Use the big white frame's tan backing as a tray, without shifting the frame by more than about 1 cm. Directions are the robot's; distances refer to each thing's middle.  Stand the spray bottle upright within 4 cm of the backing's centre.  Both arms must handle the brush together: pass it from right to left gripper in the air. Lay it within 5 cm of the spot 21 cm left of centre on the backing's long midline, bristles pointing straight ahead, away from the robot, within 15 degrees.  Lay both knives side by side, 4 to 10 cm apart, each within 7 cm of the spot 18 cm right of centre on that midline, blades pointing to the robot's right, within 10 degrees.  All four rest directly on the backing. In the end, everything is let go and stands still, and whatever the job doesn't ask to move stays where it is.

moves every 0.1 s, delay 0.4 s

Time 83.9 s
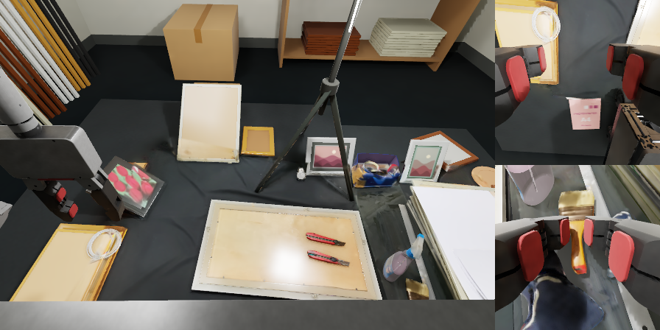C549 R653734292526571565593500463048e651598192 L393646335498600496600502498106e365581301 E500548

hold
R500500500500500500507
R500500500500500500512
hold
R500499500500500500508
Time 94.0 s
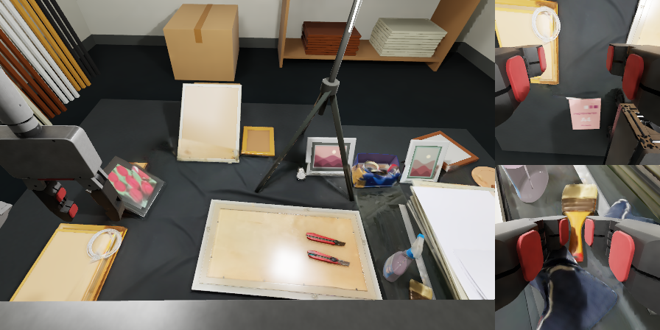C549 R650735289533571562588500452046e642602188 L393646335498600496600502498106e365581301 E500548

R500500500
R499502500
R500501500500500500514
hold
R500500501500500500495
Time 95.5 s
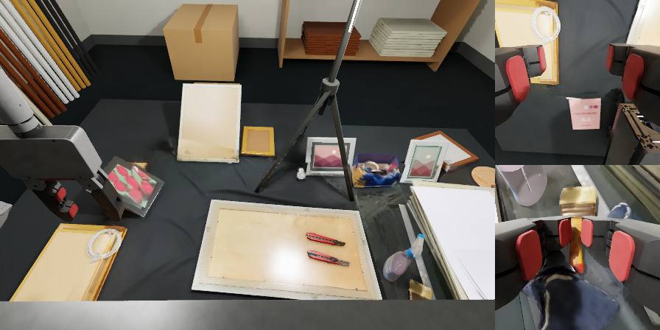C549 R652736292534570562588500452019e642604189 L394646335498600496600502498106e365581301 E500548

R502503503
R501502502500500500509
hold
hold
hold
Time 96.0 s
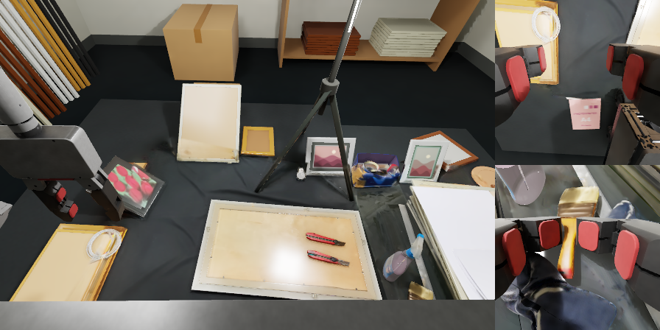C549 R653738293534571562587501451002e642605191 L394646335498600496600502498106e365581301 E500548

hold
hold
R500499499
R500498499
hold
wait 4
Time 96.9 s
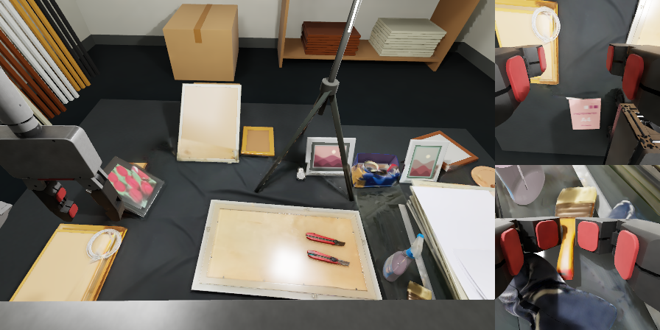C549 R653738293534571562587500452002e642605191 L393646335498600496600502498106e365581301 E500548

R501493499 L509503506
R502486499 L516506511
R496479492 L525510516e506490507
R490474487 L531513520501500499500e509489508
R481471479 L537514524503497492500
R472467473 L540516525505495487500
R460463487502500502500 L543515526506494484500
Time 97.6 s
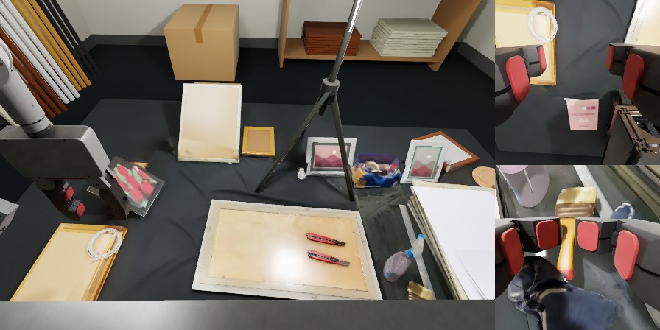C549 R651733292533571562587501452002e642601188 L399649339498600496600502499106e367581302 E500548

R450461501504499505500 L543517523506493481500
R448464519507498510500 L543515519506492479500
R449468531510497514500e501491495 L542513515506492479500
R447470534512496519500e510490501 L541512510505493479500
R447469535513495521500 L541512505505493479500
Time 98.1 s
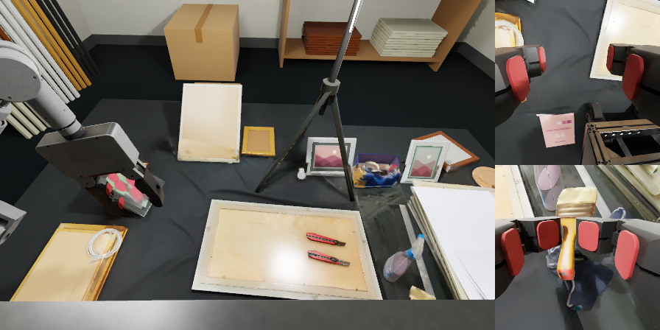C549 R635714284531570564588505452002e642592179 L423657353522597505597478506106e368588299 E500548

R448471534513495523500 L541509500504494478500
R447472533513494525500 L540507498504494478500
R446473532512492525500 L540505493503494478500
R447474531510492525500 L540504488502494477500
R448474531509491526500 L539502482502495477500
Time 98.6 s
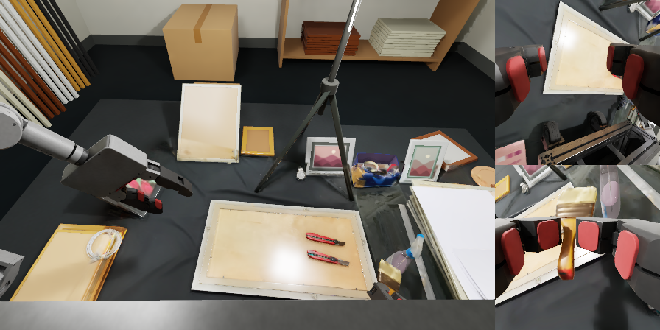C549 R609699300506562578583541462002e646589181 L442661358553583519582444514106e365606283 E500548

R448475530508490526500 L538499479502495477500
R446475530507490526500 L540498478502496477500
R443474531506489526500 L542497477502496477500
R442473533505488524500 L546498478501497478500
R440475531505488523500 L549498481501498478500
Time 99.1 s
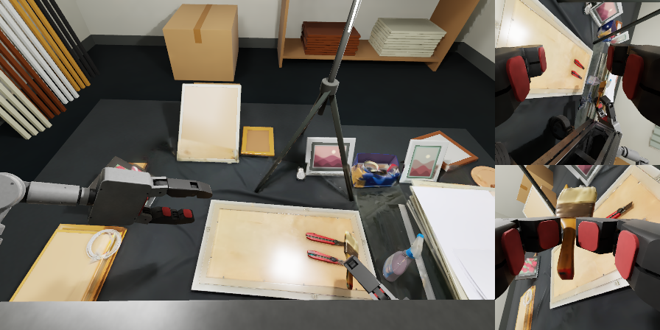C549 R577685318464537586552584485002e658596203 L465662352581549531546413517106e374626254 E500548

R445478528503489519500 L550500488501498481500
R445477527502490516500 L552499495500498483500
R454480523502493512500 L546502501500499491500
R459483519501494509500 L540502506
R470488515501497504500 L529502508
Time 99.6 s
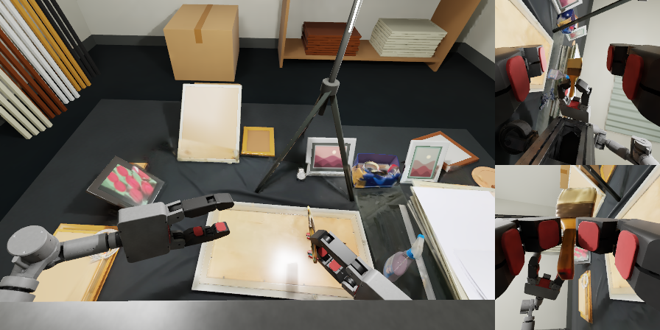C549 R547673333437509577513599499002e656610226 L490661342592513537508401515106e391634236 E500548

R477491510 L520503508e502500511
R489496505 L511502504e496500507
R497499502 L502500502
hold
hold
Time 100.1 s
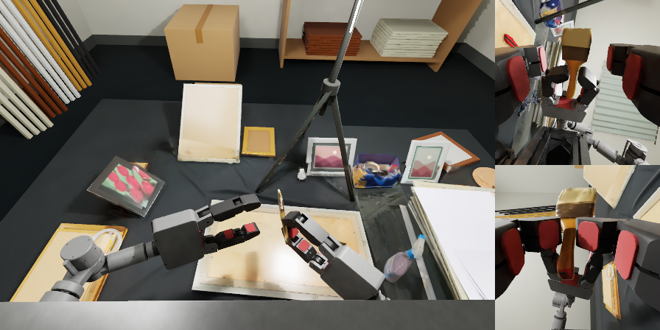C549 R529666341430499571500600501002e648618239 L508663344592506538500401516106e403634237 E500548

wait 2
L508499504502500500500
L515499508504501500500
L520499510506501500500
L523498511507500499500
L522499510504500499500e502498515
L520499509e497498513
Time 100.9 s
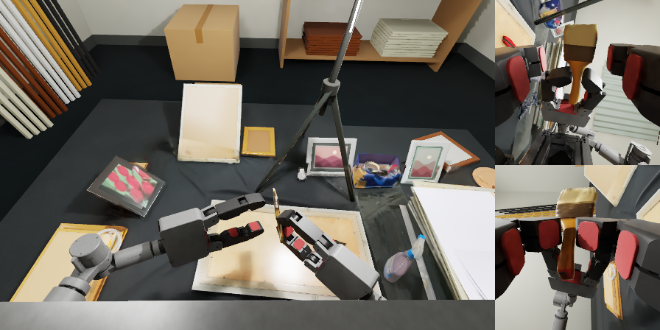C549 R526665341430499571499600501002e646619239 L511664346592505538500401514106e403634240 E500548

L515499505
L510499505
L505500503
Le496500501
Le495500500
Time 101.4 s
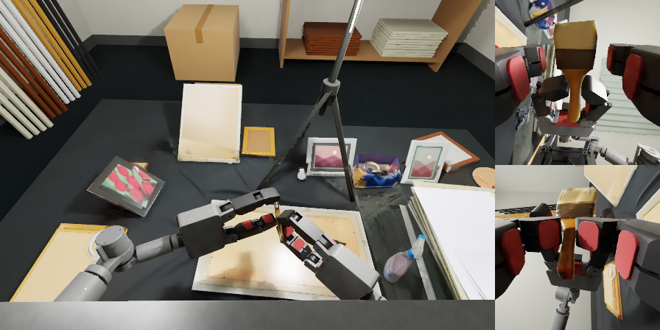C549 R526665341430499571499600501002e646619239 L522663351593501537499400507106e406633248 E500548

hold
L500500500500500500491
L500500500500500500491
L500500500500500500481
L500500500500500500481
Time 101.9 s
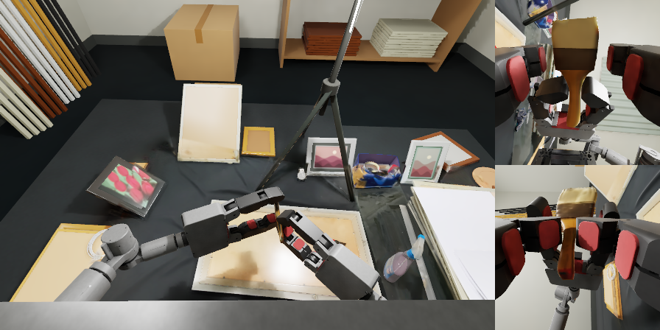C549 R526665341430499571499600501002e646619239 L525663351593501537499400507106e406633250 E500548

L501500500500500500481e489500502
L501500501500500500481e488500503
L501499502500499500481
L503500500500500500481
L503501500500500500481
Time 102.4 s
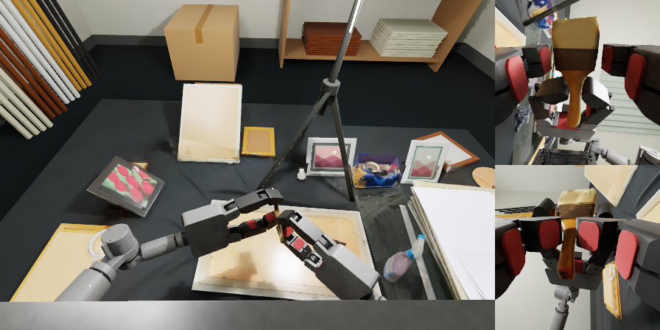C549 R526665341430499571500600501002e646619239 L524663352593501537499400507068e405633250 E500548

L502500501500500500491
L502501500500500500491e489499505
L503500500500500500491e488499506
hold
hold
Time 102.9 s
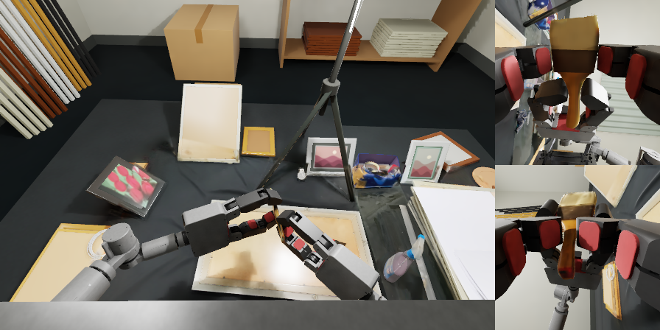C549 R526665341430499571500600501002e646619239 L525663352593501538499400506054e404633251 E500548

hold
hold
hold
hold
hold
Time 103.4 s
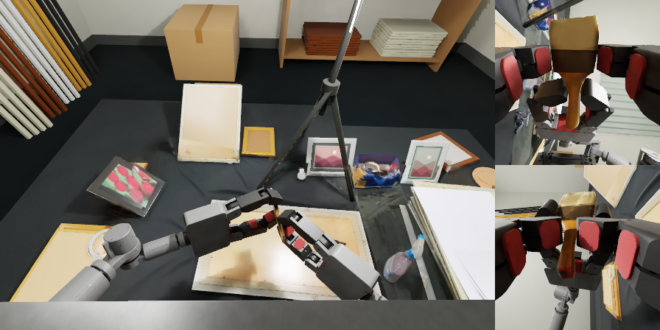C549 R527665342430499571500600501002e646619239 L526663353592501538499400506053e402633252 E500548

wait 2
R500500500500500500540
R501500500500500500540
R500500500500500500540
R500500500500500500540
R505500495500500500540 L500500500500500500490e494499503
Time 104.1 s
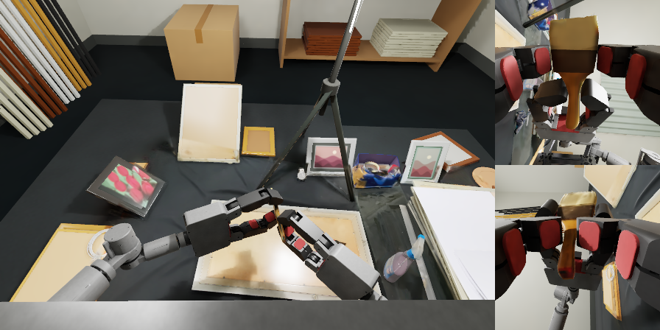C549 R527665342430499571500600501018e647618239 L526663353592501538499400506053e401633252 E500548

R509500491499500500529 L500500499499501500481e493499503
R515500485500500500515 L500499499499501500491
R521501480 L500499500500500500491
R530500479 L491505497500500500491
R536499480499500499500 L481511493
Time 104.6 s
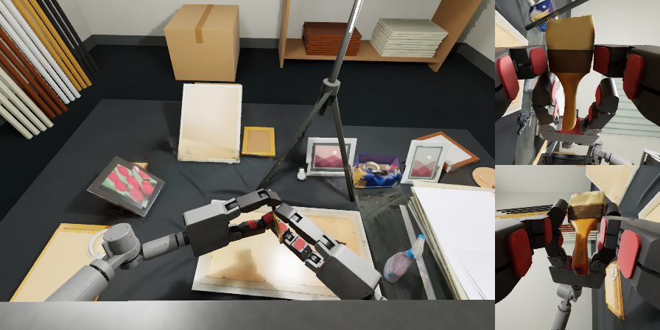C549 R527664340430498571499600501106e648617238 L525665352593503538500400507051e400633252 E500548

R545497490496501492500 L475518493502498508490
R553497498494503486500 L470525495505496517490
R553497503492503482500 L471530499506496523490
R554497507490503479500 L477529500507498526490e453492498
R551499504489502477500 L478529504507498527490e486499492
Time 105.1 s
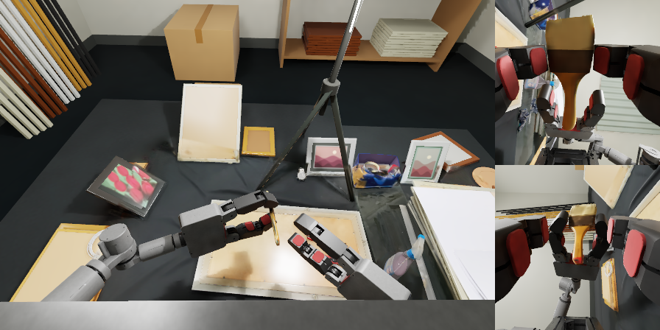C549 R542664331430502571502600499106e657609233 L521666351592503538501400505051e397633252 E500548

R550500504489502477500 L481526504507499528490
R547503501489501478500 L480526507506500530490
R545502502489501479500 L478526509506500531490
R543505498487501479500 L480523509505501528490
R543506497486500478500 L483522506504503527490
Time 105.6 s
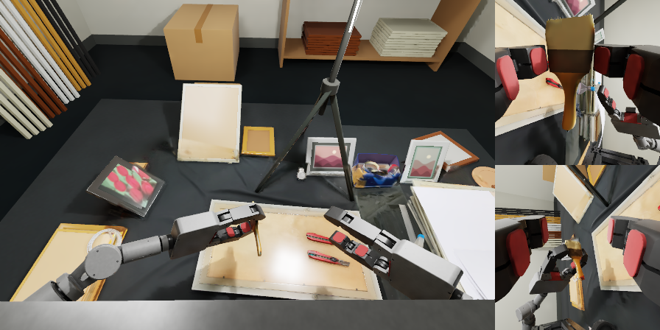C549 R572662335443540572540590482106e676574228 L508681351581539544545411496050e385633244 E500548

R549507495487498481500e500461504 L486521506502505527490
R537512491489498486500e500481498 L492510504501503516490e505471522
R520510494493499492500 L498500502501501504490e490474509
R507510493493501494500e498511494 L501495502
R519505497494499492500e498505494 L495507502500502511490
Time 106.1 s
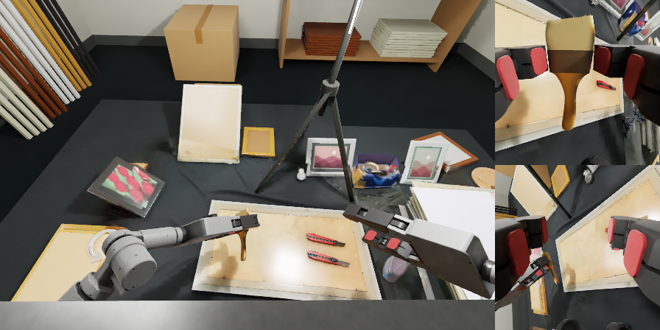C549 R589663336459564565564571471106e679554229 L500696352556570545581442489050e402634244 E500548

R519505495493500493500 L495507501500502511490
R506499498495503494500 L499498502501501504490e497472509
R517500499492500490500e480548488 L497508503500504511490e507467524
R516501495492500490500e478543490 L496508504500503511490
R519508486488499487500e473552507 L493513504499504515490
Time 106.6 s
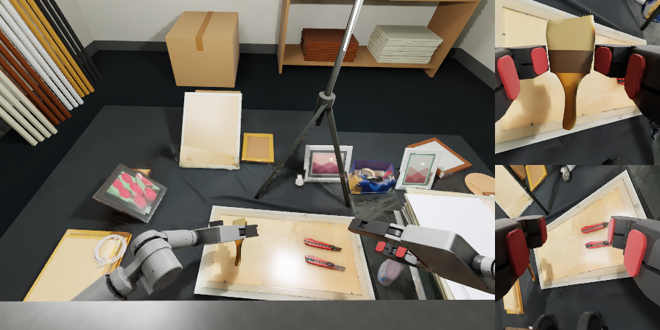C547 R601679338472578555577553464106e675566232 L495713357544579542590458485050e404630257 E500548

R535511487486498483500 L494524506498507522490
R545514487485497482500 L491532508497508525490
R546510493487497484500 L493538508498506518490e543467542
R546513488487497486500e490514531 L497540511499504511490e532454554
R539510490491498491500e495517516 L501535511500502505490
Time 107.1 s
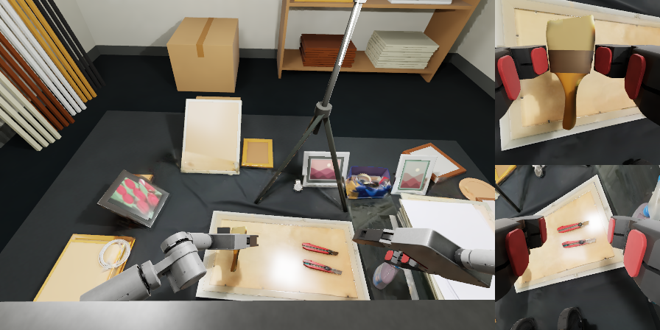C548 R612694328489590541586529459106e669594228 L493734351525589538596482479050e415628261 E500548

R532510493495499494500 L493534510
R524511493498500497500 L500526507
R520508495 L501519503
R511505497 L499510503
R503503498 L499505502
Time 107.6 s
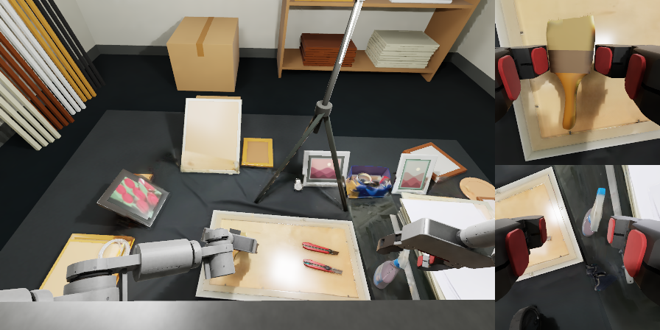C548 R634697327508597523592502460106e667598246 L493748358510593535596500472050e433612283 E500548

L499499503
Le500497500
Le501494499
hold
hold
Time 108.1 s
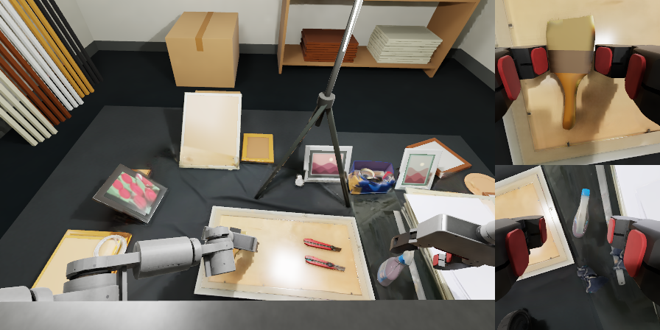C547 R638690329510597523591501459106e667593248 L491745362510593534596500472049e429611289 E500548

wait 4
R502510501501502499500 L500497500500500500540
R504520502503504498500 L500495500500500500540
R505528504506508497500 L500493500500500500540
R506533505508511496500 L500491500500500500524e497508491
R505538505506508496500e481527487 L499488498500500500514e495512488
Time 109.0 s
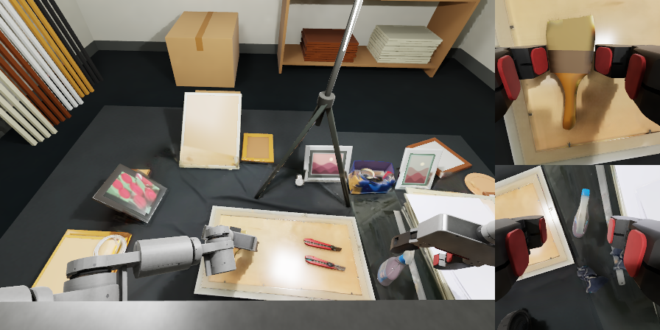C547 R639690329510597523591500459106e666594247 L491745362510593534596500472053e429611289 E500548

R505538508505506497500e480526489 L497485499
R504534507503503499500 L493480494
R500529506 L492473492
R501521504 L482470488e479520481
R502516503 L473469485e477522476
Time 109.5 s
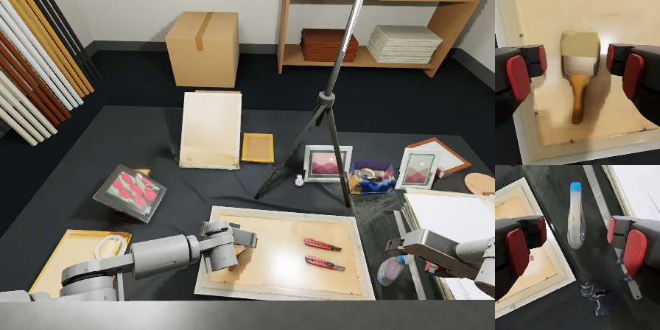C547 R642707331520593530584500446106e661602242 L491739364510593535596500472106e426614286 E500548

R501508502e494506500 L467470486
Re496504499 L461474484
L461474485
L461475485e475512480
L464479485e482511479
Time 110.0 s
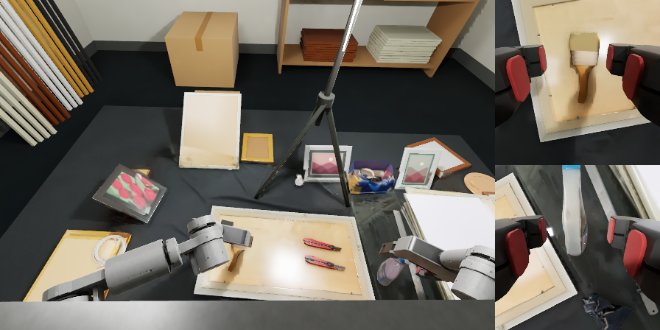C547 R643720333521593531583500445106e657607240 L482722358511593536596500471106e414623278 E500548

L468480485
L475483490
L480488492
L490494496e501503490
L497499499e506503492
